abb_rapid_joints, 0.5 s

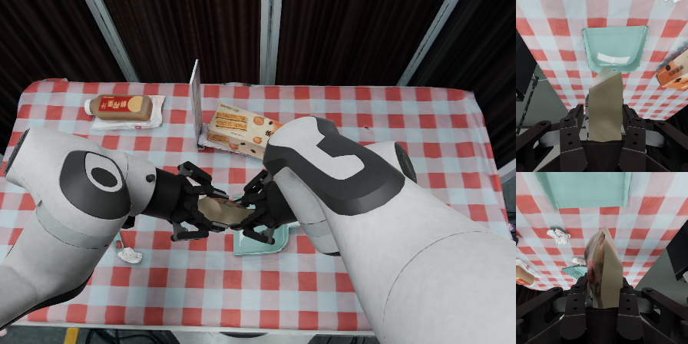R joints -5 -3 21 -150 72 133 1, 390 -16 168, -2 71 -71, -100 -3 0, 28. L joints -14 -10 -4 -153 -70 134 -98, 385 17 200, 2 -70 -71, 100 4 0, 46. Camera 176 -57 872, 40 1 -92, 4 -100 1
T_ROB_R: MoveAbsJ [-5.4,-2.8,21.4,-150.0,71.9,132.8,0.8], vmax, fine, tool0;
T_ROB_R: g_MoveTo 27.9;
T_ROB_L: MoveAbsJ [-13.5,-9.7,-3.6,-152.8,-70.5,134.4,-98.0], vmax, fine, tool0;
T_ROB_L: g_MoveTo 45.6;

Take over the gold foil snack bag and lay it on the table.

T_ROB_R: g_MoveTo 27.7;
T_ROB_L: MoveAbsJ [-13.6,-9.4,-3.1,-152.7,-70.8,134.4,-97.4], vmax, fine, tool0;
T_ROB_L: g_MoveTo 39.7;
